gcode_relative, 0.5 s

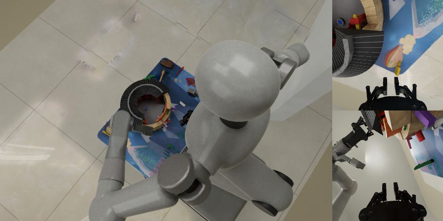R 167 -28 162, 32 94 -12, -35 0 -94, 16. L 391 182 149, 26 0 -97, -50 85 -13, 15. Camera 14 285 1431, 19 -23 -95, -78 -63 0

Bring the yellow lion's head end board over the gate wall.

T1 G91 G1 X0.0 Y0.0 Z0.0 A0.0 B0.0 C0.0 S15.8
T2 G91 G1 X28.7 Y38.1 Z-76.6 A10.4 B-5.8 C-16.2 S16.2
